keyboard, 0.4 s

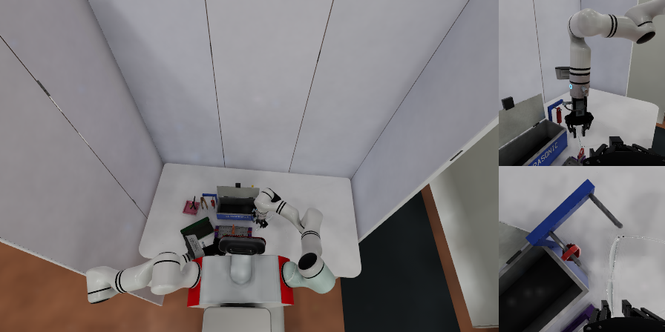R 71 1373 516, -2 100 1, 71 2 -70, 22. L -71 1222 371, 82 34 46, 49 0 -87, 0. Camera 1447, 1 84 54, 100 -1 0

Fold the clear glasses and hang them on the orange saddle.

R> d6 f16 w7 x1
